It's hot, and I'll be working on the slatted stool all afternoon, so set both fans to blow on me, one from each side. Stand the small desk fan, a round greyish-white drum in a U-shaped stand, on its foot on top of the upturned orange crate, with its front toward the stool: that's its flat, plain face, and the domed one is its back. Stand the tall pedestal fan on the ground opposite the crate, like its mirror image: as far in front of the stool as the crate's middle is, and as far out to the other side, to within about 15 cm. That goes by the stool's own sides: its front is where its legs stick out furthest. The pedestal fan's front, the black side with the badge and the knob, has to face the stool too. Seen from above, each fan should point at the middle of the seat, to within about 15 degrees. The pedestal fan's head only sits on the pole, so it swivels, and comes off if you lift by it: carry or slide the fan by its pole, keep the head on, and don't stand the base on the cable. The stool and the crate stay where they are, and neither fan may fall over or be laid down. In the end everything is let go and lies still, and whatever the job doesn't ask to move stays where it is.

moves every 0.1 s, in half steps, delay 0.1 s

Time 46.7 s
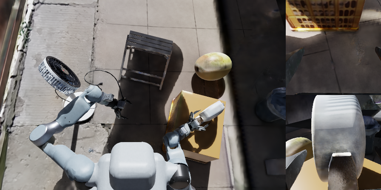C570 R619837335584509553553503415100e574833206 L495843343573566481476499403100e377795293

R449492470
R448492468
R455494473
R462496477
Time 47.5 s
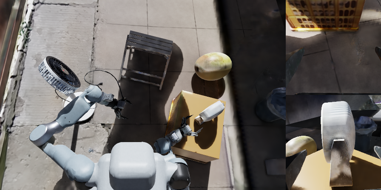C570 R606834327584510553553504415100e568831200 L495843343573566481476499403100e377795293

hold
hold
hold
hold
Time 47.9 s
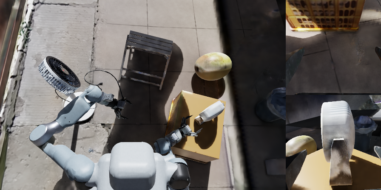C570 R605834327584510553553503415100e567831200 L495843343573566481476499403100e377795293

hold
hold
hold
hold
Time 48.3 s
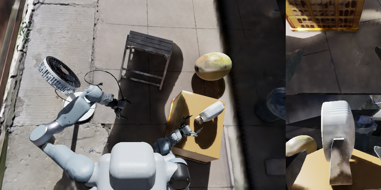C570 R605835327584510553553503416100e567831199 L495843343573566481476499403100e377795293

hold
hold
hold
hold
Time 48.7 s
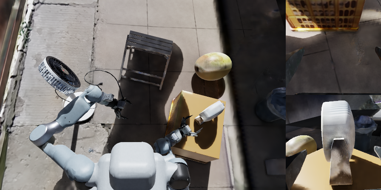C570 R605835327584510553553503416100e567831199 L495843343573566481476499403100e377795293

done
